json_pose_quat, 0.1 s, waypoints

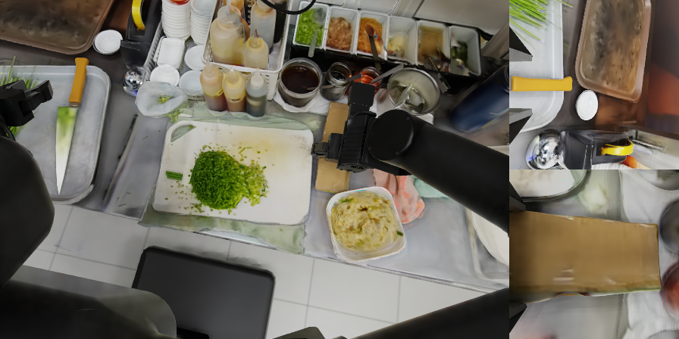R 408 -340 17, 21 0 -98, -1 -100 0, 85. L 379 321 159, 78 13 -61, 17 -99 1, 47. Camera 111 -201 753, 29 6 -95, 20 -98 0
{"right": {"position": [0.408, -0.340, 0.017], "rotation": [0.000, -0.994, 0.004, -0.107], "gripper": 0.085}, "left": {"position": [0.379, 0.321, 0.159], "rotation": [0.033, -0.894, -0.077, -0.439], "gripper": 0.047}}

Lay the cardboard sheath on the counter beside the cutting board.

{"right": {"position": [0.408, -0.342, 0.009], "rotation": [-0.001, -0.994, 0.005, -0.105], "gripper": 0.044}, "left": {"rotation": [0.032, -0.894, -0.077, -0.440], "gripper": 0.048}}
